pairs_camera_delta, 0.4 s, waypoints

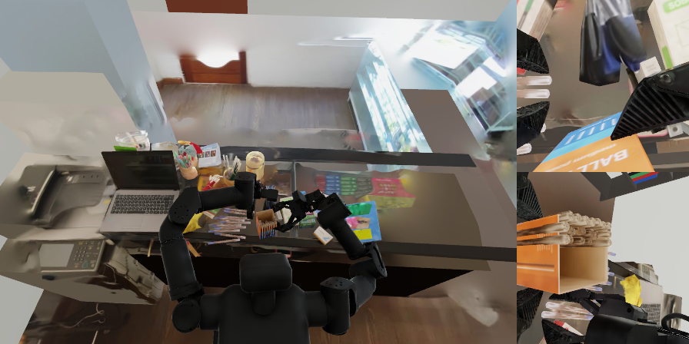R 55 230 1208, -84 46 30, -22 -79 57, 72. L -31 205 1312, 5 59 80, -15 80 -58, 36. Camera 1206, 2 -57 -82

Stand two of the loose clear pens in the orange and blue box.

R: grip=-8 | L: position x=+0 y=+0 z=+1 rotation rx=+0.2 ry=+0.1 rz=-0.1 grip=-22
